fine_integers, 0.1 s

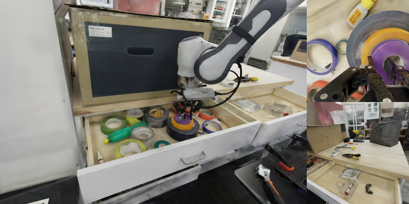R 469 289 -64, -6 -18 -98, 43 88 -19, 25. Camera 33 704 313, 78 -41 -48, -42 -90 9
46880,28926,-6435,-6984,-30306,3015,2497

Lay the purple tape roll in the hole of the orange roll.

46633,28839,-6437,-6928,-30283,3058,17
